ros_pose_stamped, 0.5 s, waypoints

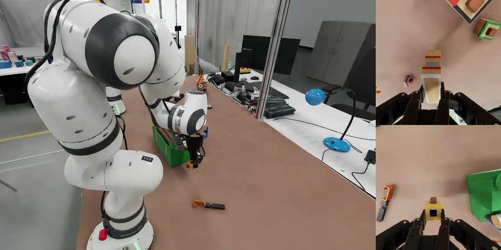R 310 -347 103, 0 0 -100, 3 100 0, 32. L 318 281 102, -34 36 -87, -73 -69 0, 32. Camera 53 -936 716, 30 79 -53, 93 -36 0
right_pose: {position: {x: 0.3101, y: -0.3470, z: 0.1035}, orientation: {x: -0.015, y: -1.000, z: 0.000, w: 0.001}}
right_gripper: {position: 0.0318}
left_pose: {position: {x: 0.3184, y: 0.2809, z: 0.1023}, orientation: {x: -0.888, y: 0.382, z: 0.233, w: 0.101}}
left_gripper: {position: 0.0319}

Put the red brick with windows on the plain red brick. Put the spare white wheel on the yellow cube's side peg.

right_pose: {position: {x: 0.3102, y: -0.3470, z: 0.1034}, orientation: {x: -0.015, y: -1.000, z: 0.000, w: 0.001}}
right_gripper: {position: 0.0004}
left_pose: {position: {x: 0.3093, y: 0.2835, z: 0.1196}, orientation: {x: -0.887, y: 0.381, z: 0.241, w: 0.100}}
left_gripper: {position: 0.0000}
